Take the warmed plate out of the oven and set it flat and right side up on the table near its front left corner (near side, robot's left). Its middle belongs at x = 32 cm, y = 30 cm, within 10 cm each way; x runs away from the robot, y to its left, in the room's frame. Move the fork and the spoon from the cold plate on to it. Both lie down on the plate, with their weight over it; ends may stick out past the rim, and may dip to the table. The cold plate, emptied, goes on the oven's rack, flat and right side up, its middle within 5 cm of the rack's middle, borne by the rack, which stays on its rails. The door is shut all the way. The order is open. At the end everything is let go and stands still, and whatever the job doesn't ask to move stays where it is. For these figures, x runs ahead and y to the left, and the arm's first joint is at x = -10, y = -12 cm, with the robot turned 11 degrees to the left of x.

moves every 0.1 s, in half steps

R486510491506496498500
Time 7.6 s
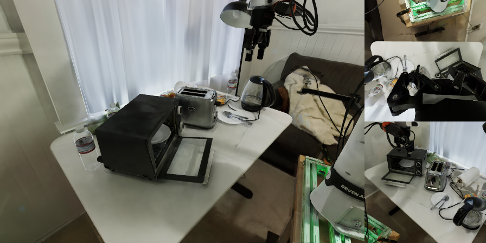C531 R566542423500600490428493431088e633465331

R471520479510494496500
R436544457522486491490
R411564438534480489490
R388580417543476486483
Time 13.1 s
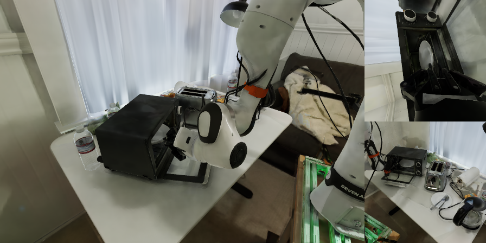C531 R482614395440542568526591467020e575481359

R471528523
R473526521
R471522523
R469518525
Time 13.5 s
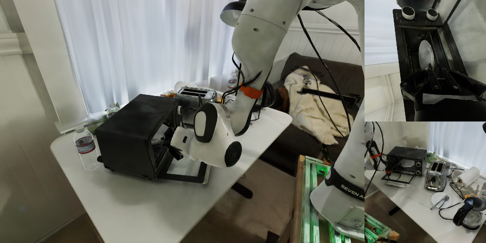C531 R480616398440542568526591467020e573483361

R469514527
R475514521
R481514515502498494500
R486516511502498494500
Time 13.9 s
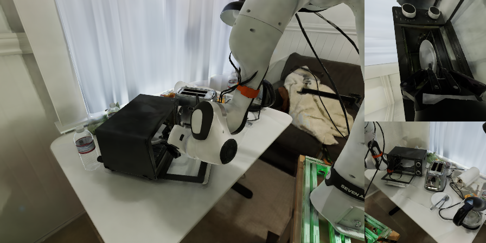C531 R478616400440542568526591467020e572484362

R488514506
R488514506
R488514506
R490512506
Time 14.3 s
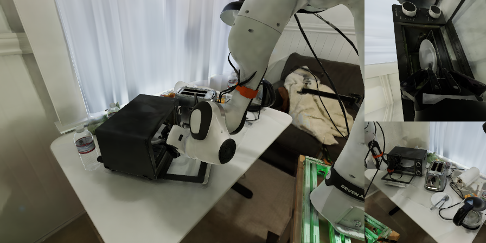C531 R477616400440542568527591468020e572485362

R494512504
R498512502
R500512498
R502512496
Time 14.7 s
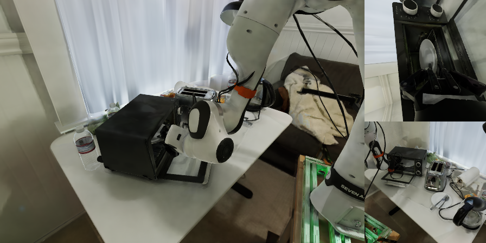C531 R476616401440542568528591468020e572485363

R504512496
R504512496
R506514494
R506516494
R506518494498500500487
R508520492498500500487
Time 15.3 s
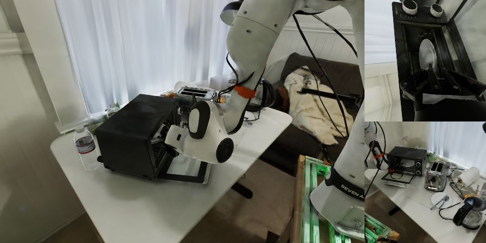C531 R476617401440543568529590468013e571485363

R506520494498500500483
R504510496500502502493
R504508496498502502494
R504508496
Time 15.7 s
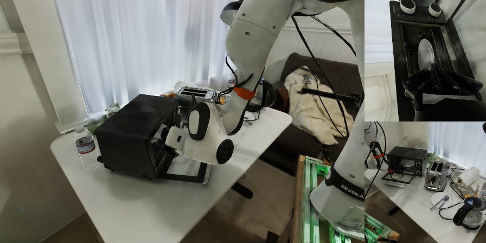C531 R476618401440543568529590468005e571486363

R506508496
R506508496
R506508494
R506508494
R506508494
R506508494
R504498494502502506496
R504490494506502510496
R504480492512502511496
R504472492515502515496
R519468481513502515496
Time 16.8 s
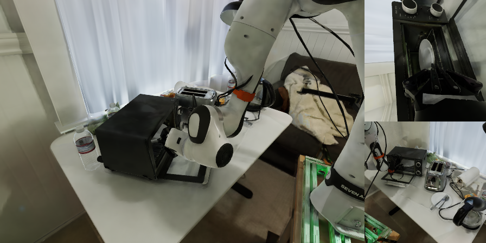C531 R476617401440539570527592472004e570487364

R535464473509500514496
R568464451506506512496
R599462432506512510496
R629464413506522508497
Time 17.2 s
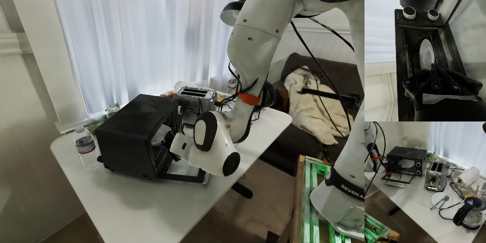C531 R482617396441537572524593472004e570486361

R648466400504528508497
R656468395504530508497
R658470397504530508497
R648474394506526506496
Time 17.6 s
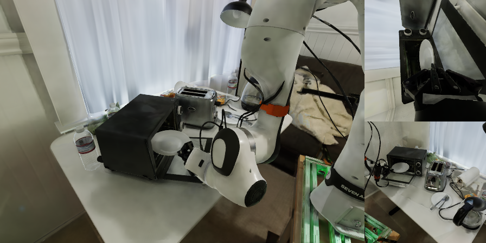C531 R500618380452537580520593469004e570483352

R640478388506522506496
R609482371504512506496
R578478361506502508497
R538478352508490508497
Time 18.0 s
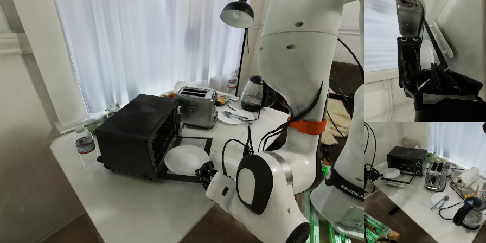C531 R514620357457541580521591465004e568483343

R512480347508484510497
R486486348508480510497
R468492351508478510497
R437502373508478510497
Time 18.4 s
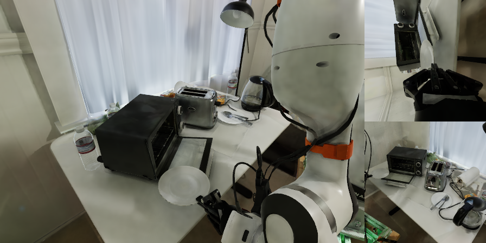C531 R512623332446542573525591466004e563487335

R414510393510478510497
R385516423512478509497
R368522445512478509497
R381536469514482509497
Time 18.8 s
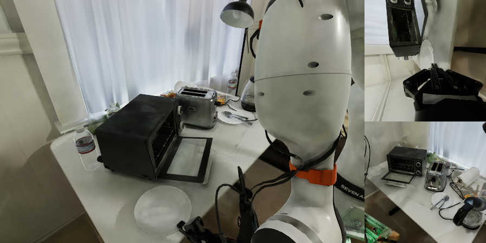C531 R496628317436541565528591470004e555496330

R399548478514486509497
R437550487512490509497
R466544491512494509497
R484524495512498511497
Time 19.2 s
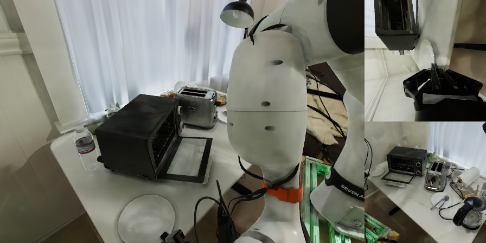C531 R487638316433539563528592474004e548507329

R492508496510498512496
R496500496506498508514
R500498496502498506513
R500496498502498506512
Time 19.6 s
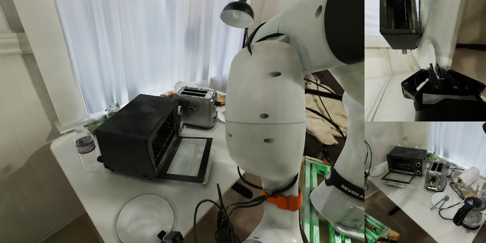C531 R485637316432534565526594478016e547509327

R504502496
R506506496
R506506498
R506506498
R506506498
R506506498
R506506496
R506506498
R506506498
R519500485
R533496475
R548464498492520500500
R563430523486540499500
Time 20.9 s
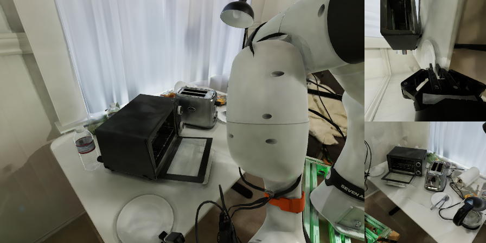C531 R488637315435536567526593475017e548507327

R573394567478560499500
R566362603476570501500
R570360639472572503500
R581372661470568503500
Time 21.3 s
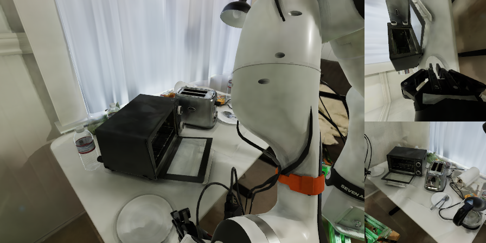C531 R495625327463548579516588454017e555496335

R599398674470560503500
R613420677472552503500
R625436677474548503500
R631444673474544503500
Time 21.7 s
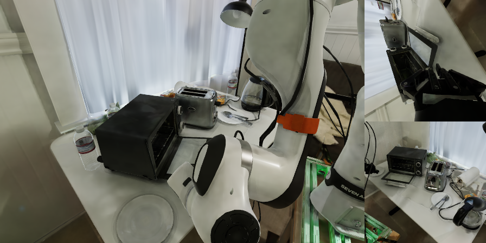C531 R506618351486564576500577436017e571481346

R631448671474544503500
R631448671476544503500
R629450671476544503500
R627452665474546503500
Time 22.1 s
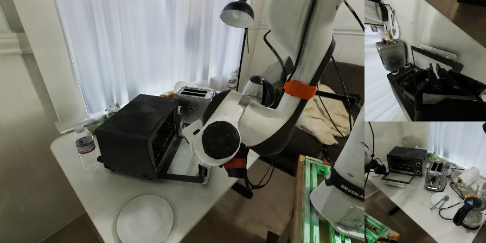C531 R520615377503576565485565425017e588471348

R627456661474546503500
R624458655472546503500
R622462651472546501500
R620466645470546501500
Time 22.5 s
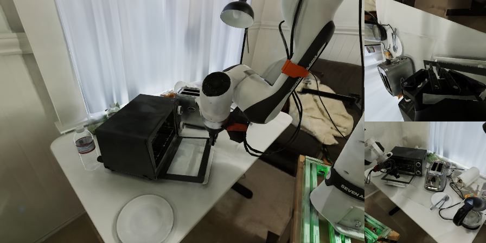C531 R535612403516585549467552421017e599468350

R614472641470544503505
R604476642470542503505
R596482644470538505500
R588490644470536507500
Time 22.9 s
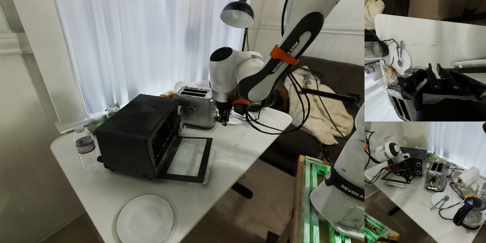C531 R551608427523592532450539423022e603468355

R580502645470532509500
R574512645470530509500
R566520647470526511500
R562524650471524513500
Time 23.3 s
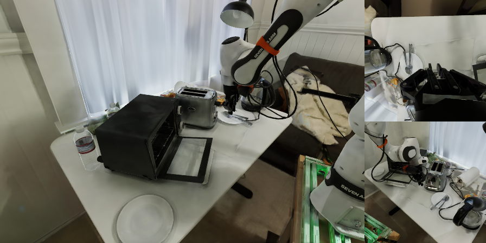C531 R563609451519597516437525427022e604472367

R560528650471520513500
R558530650469518515500
R548530642471514515500
R540530636473512517500
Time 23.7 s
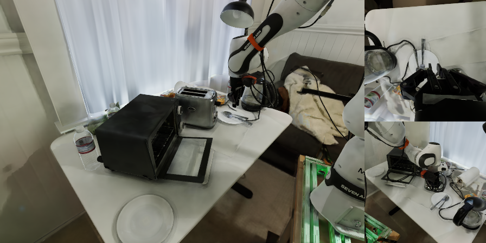C531 R574612476511599504429511430022e605480383

R524526607477508515500
R509522580481506513500
R494512538484504509500
R480502509488502504500
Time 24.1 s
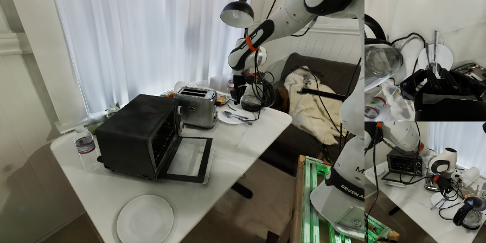C531 R580617491506600499427503431022e607490394

R473494487490502502500
R473488477490502502500
R477486473490502502500
R481486471490502502500
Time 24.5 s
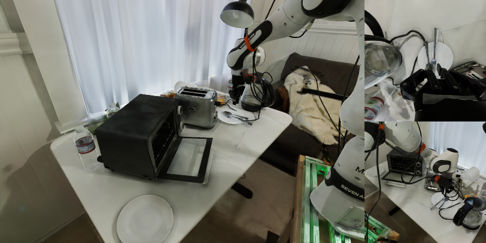C531 R578617492505600497427502431022e606491396

R487488475492502500500
R493490480
R497490486
R502490492
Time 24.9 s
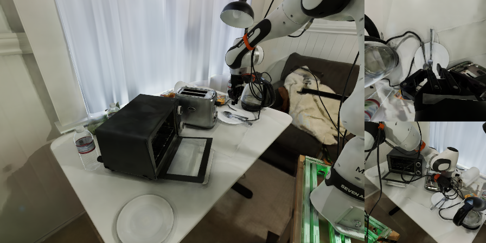C531 R576616489504600494427499431022e606491395

R506492496
R506496496
R506500496
R506502496
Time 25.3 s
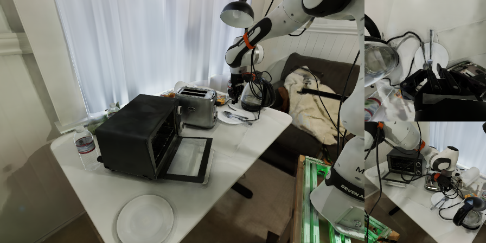C531 R576615489504600494427499431022e606490395

R506504496
R504502496
hold
hold
